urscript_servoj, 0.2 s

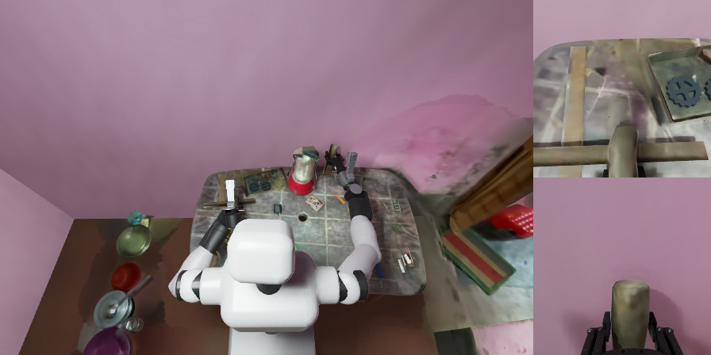R joints 38 31 -33 -42 56 -10 20, 714 -320 156, 96 26 -8, 23 -94 -24, 43. L joints -11 23 32 -100 -70 45 58, 473 179 23, 57 5 -82, 9 -100 0, 33. Camera -165 -9 1294, 54 2 -84, 0 -100 -2
servoj([0.6598, 0.5470, -0.5730, -0.7282, 0.9812, -0.1698, 0.3553]) # right
rq_move(101) # right
servoj([-0.1844, 0.4101, 0.5518, -1.7537, -1.2230, 0.7805, 1.0171]) # left
rq_move(135) # left

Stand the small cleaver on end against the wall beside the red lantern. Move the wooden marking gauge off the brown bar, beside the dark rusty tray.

servoj([0.6649, 0.5380, -0.5759, -0.7031, 0.9787, -0.1804, 0.3670]) # right
rq_move(255) # right
rq_move(255) # left
